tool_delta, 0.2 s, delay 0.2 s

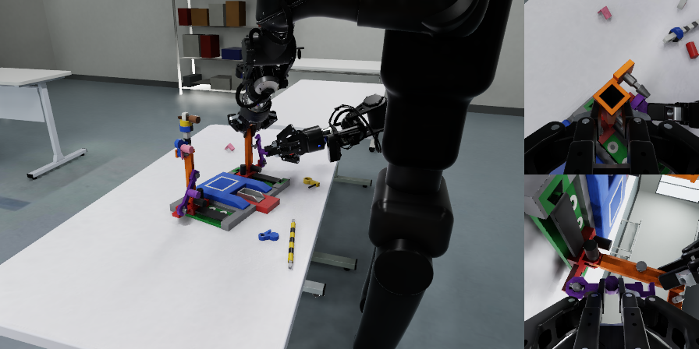R 21 388 1067, -97 22 -14, -18 -95 -27, 17. L -37 322 1041, -16 72 68, 97 -1 24, 22. Camera 470, 0 40 92, 100 0 0

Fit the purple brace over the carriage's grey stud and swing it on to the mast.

R504502502504501495483 L500500500500500500478
